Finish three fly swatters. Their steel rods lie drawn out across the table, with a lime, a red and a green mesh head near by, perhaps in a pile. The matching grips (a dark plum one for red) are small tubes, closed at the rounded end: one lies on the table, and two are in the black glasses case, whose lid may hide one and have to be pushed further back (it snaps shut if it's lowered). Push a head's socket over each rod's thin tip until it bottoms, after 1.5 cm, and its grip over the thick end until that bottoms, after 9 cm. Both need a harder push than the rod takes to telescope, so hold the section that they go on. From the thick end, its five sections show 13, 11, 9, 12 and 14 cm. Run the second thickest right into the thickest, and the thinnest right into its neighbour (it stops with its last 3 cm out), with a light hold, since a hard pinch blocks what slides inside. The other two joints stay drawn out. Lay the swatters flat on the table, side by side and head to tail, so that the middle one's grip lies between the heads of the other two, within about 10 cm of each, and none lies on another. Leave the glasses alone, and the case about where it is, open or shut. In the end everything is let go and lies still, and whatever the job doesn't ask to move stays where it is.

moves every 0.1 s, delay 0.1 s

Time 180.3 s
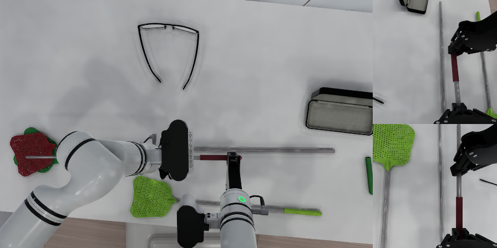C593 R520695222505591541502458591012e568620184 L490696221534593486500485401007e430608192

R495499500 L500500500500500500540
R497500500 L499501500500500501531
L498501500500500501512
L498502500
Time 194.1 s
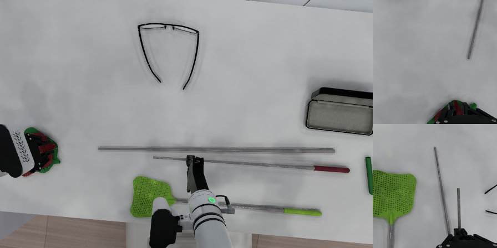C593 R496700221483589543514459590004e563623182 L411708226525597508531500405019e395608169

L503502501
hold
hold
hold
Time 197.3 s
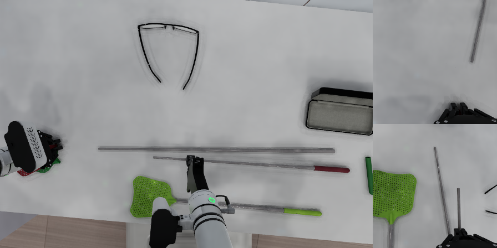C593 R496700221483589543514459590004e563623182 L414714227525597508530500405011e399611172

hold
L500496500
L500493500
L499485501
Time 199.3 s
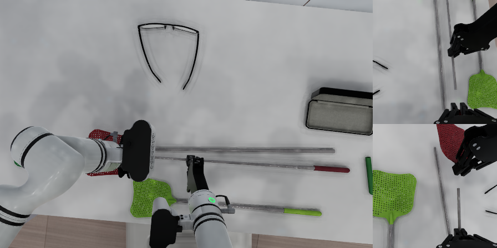C593 R496700221483589543514459590004e562618187 L468694222522596485494485401011e421605191

L509501499
L503500501
L502500501
hold
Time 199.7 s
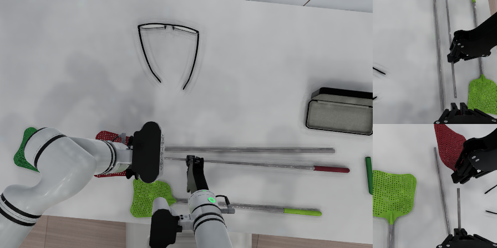C593 R496700221483589543514459590004e562616188 L471695221522596484494485401011e423606191

hold
hold
hold
hold
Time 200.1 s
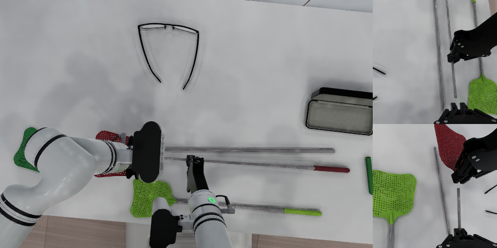C593 R496700221483589543514459590004e562616188 L471695221522596484494485401011e424606192

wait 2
L503500501500501502490
L505500501500501504490
L505500499
L504501499500501502490
L504502499
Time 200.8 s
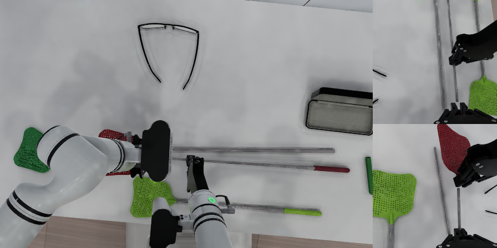C593 R496700221483589543514459590004e562616188 L473695222518597484494485401011e427605193

L506501499500501502490
L504502499
L504502499
L501502499
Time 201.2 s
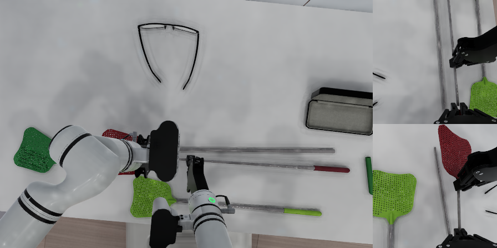C593 R496700221483589543514459590004e562616188 L475695222516597484493485401011e430605194

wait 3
L500501499
L501501499
L503501499
L503501499
L504501499
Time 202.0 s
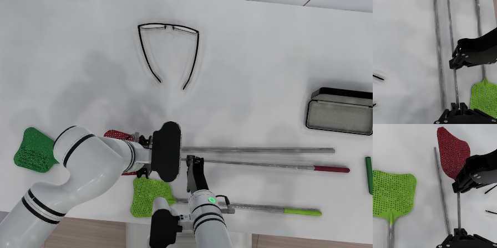C593 R496700221483589543514459590004e562616188 L476696221516597484493485401011e431605194

L504501499
L504500500
L504500500
L505501499
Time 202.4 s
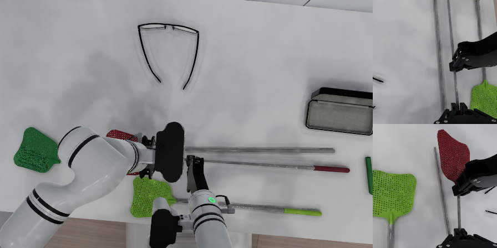C593 R496700221483589543514459590004e562616188 L477696221516597484493485401010e432606194

L505501499500500500492
Re498496503 L503500500500500500492
Re498496503 L502500500500500500492
hold
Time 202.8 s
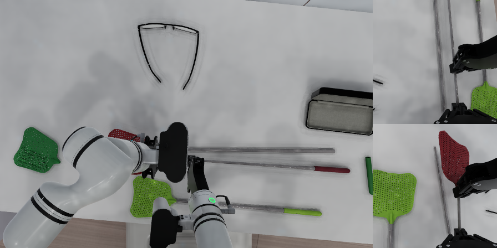C593 R497700221483589543514459590004e562616188 L478696221515598484494485401008e433606194

hold
hold
L502500500
L503500500
L505500499
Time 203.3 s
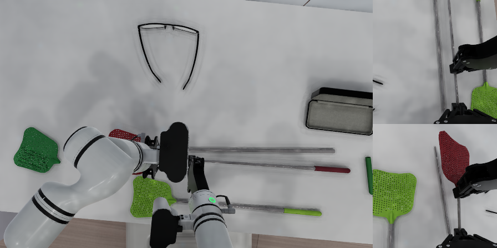C593 R497700221483589543514459590004e562615189 L478697221515598484494485401008e433605194

L506500499
L508501499
L510501499
R498499501 L511500499
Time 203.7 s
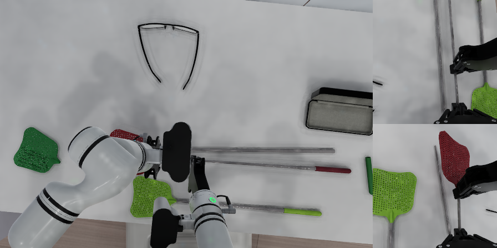C593 R497701221484589543514459590004e562615189 L479697221514598484494485401008e435605194

R497498501 L512500498
R497498500 L513500498
R496498500 L513500498
R495498500 L512500497
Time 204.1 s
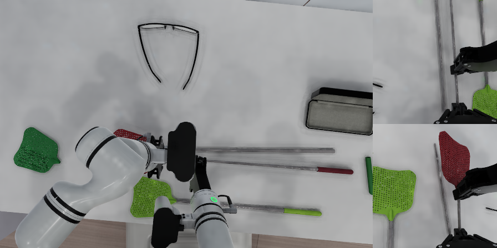C593 R498701221485589543514459590004e562615189 L481697221513598484494485401008e437605194

R494498500 L512499497
R493498500 L510499497
R493497500 L510499498
R493497500 L509499498
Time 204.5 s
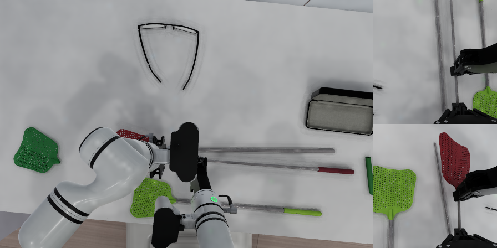C593 R498701221485589543514459590004e562615189 L481698221513598484494485401008e437605194

R493498500 L509499498
R493498500 L508499498
R493497500 L508499498
R493497500 L508499498
R494498500 L508499498
R494498500 L509499498
R493497500 L509499498
R493497500 L511499497
R494498500 L513499497
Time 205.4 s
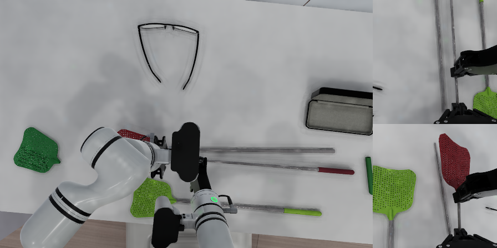C593 R498701221485589543514459590004e562615189 L482698221513598484494485401008e438605194

R493498500 L514499497
R493497500 L513499497500501497492
R493497500 L513499497500501497492
R492497500 L512499497500500497492
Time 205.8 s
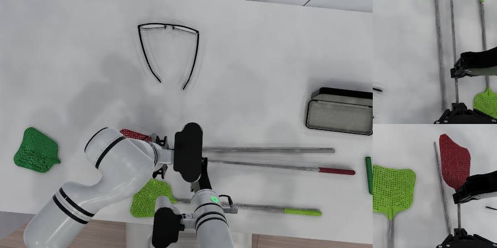C593 R499701221486589543514459590004e562615189 L483698221513598485494485401008e439605194

R492497500 L511499497500500497493
R492497500 L511499497499501497493
R491497500 L511498497499500497493
R491497501 L511498497500500497493
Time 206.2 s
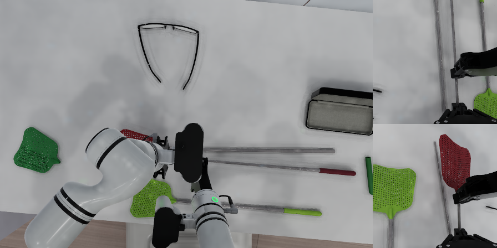C593 R499701221486589543514459590004e562615189 L483698221513598485494485401008e439605194

R492497501 L510498497500500497493
R491497501 L510498497499500497493
R491497501 L510498497499500497493
R491497501 L510498497499500497493
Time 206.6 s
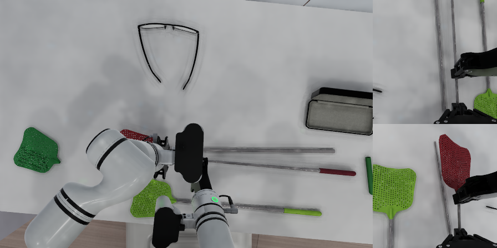C593 R499701221486589542514459590004e562615189 L483698221513598485494486401008e439606194

R492497501 L510498497499500497493
R492497501 L510498497499500497493
R492497501 L510498497500501497493
R492497501 L510498497500501497493
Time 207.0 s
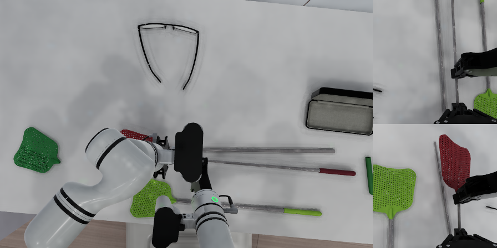C593 R499701221486589542514459590004e562615189 L483698221513598485494486401008e439605194

R492497500 L510498497499500497493
R492497501 L510498497499500497493
R492497501 L510498497
R492497500 L510498497
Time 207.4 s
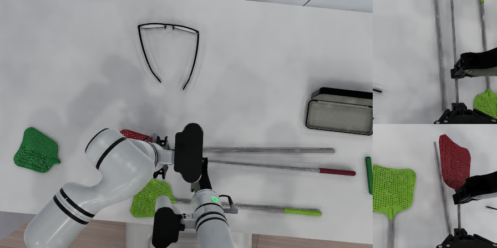C593 R499701221486589542514459590004e562615189 L483698221513598485494486401008e439606194

R492497501 L510498497
R492497501501499502525 L506497498
R492497500501499502525 L501496499
R495498500501500501518 L499497500
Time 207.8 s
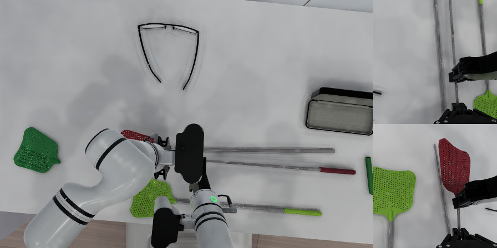C593 R497700221483589543514459590017e562615189 L485698221515598484493485401008e439606194

R505502500 L494499502
R510500498 L498500500
R515498496 L498500501
R529495492500500499500 L498500501
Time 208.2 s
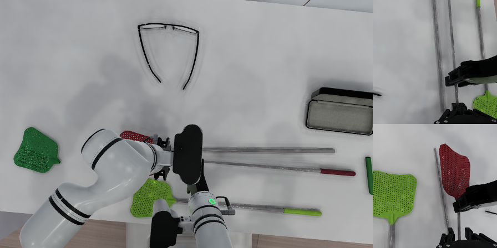C593 R497699220483588543514459590028e563615189 L484697221516597484493485401008e437606194

R540493490 L498500501
R542495492500492494500
R536497495501485491500
R525499497502475487500e520485500 L499499500502500500493
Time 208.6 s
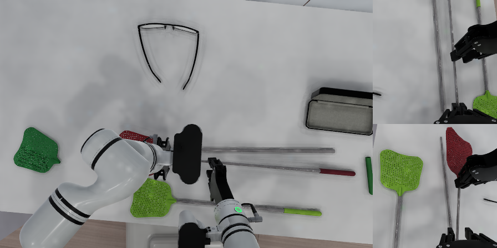C593 R510697217483589542504458591028e574611188 L484697221516597484493485401008e437606194

R519501499503468484500e513485502 L499500500504500500493
R515502498502467484500 L499501500504501499493
R515501500502465484500 L499500501504501499493
R513500502502464485500e509482503 L499500501504500500493
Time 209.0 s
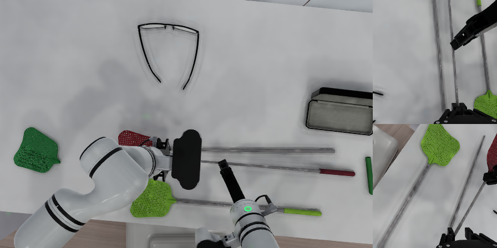C593 R517698215484591538453459578028e579603190 L484697221516598488492490401008e434607193

R515501502502465485500e510489499 L500500500505500500493
R516503499502466486500 L500500500505501499493
R515502499502465486500 L500500500504501499493
R514500502502465487500e505485502 L500500500504500499493
